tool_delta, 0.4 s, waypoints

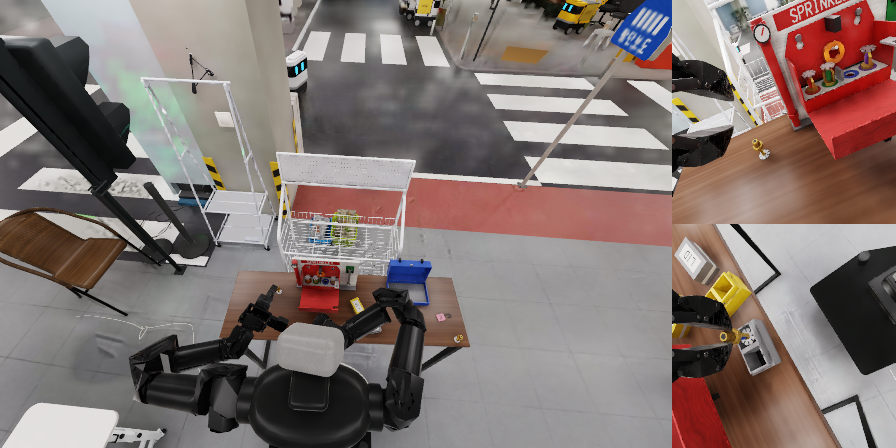R -15 1225 346, 14 97 21, -84 1 55, 16. L -273 1123 492, 11 63 77, -44 72 -54, 32. Camera 1357, 1 79 62, 100 -1 0

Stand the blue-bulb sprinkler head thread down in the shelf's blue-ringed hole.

R492503475499500500484 L500500500500500500499
